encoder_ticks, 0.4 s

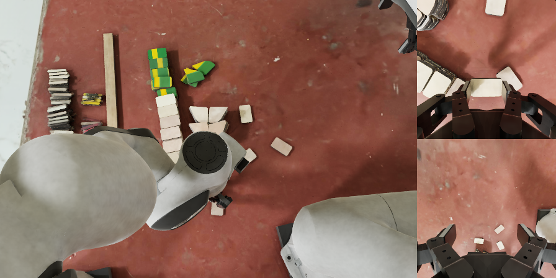R joints -8 -37 -14 -145 -9 107 29, 323 -427 357, -2 0 -100, -100 -1 2, 85. L joints -65 7 3 -160 2 167 -54, 177 -52 50, 2 1 -100, -82 -57 -2, 44. Camera 6 -21 966, 30 -7 -95, -23 -97 0
1958,1630,1892,401,1945,3268,2374,85,1310,2130,2081,229,2071,3950,1437,44

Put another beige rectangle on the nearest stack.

1958,1630,1892,401,1945,3268,2374,85,1308,2084,2107,200,2025,3929,1238,4
